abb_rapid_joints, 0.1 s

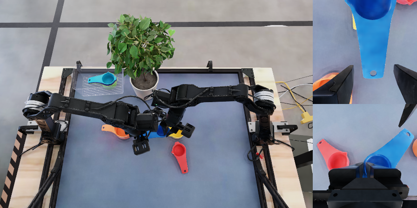R joints -10 114 88 -54 -27 112, -5 -35 105, -43 24 -87, 50 86 0, 4. L joints -4 105 85 -56 -4 -19, -13 64 131, 5 -26 -96, -96 -27 2, 44. Camera -287 13 1027, 42 -1 -91, 0 -100 1
T_ROB_R: MoveAbsJ [-10.5,113.8,88.4,-53.7,-27.5,112.4], vmax, fine, tool0;
T_ROB_R: g_MoveTo 4.5;
T_ROB_L: MoveAbsJ [-4.1,105.4,85.4,-56.3,-4.4,-19.3], vmax, fine, tool0;
T_ROB_L: g_MoveTo 43.9;

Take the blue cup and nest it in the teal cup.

T_ROB_R: g_MoveTo 0.0;
T_ROB_L: MoveAbsJ [-4.3,106.1,84.2,-54.4,-4.8,-19.8], vmax, fine, tool0;
T_ROB_L: g_MoveTo 44.5;
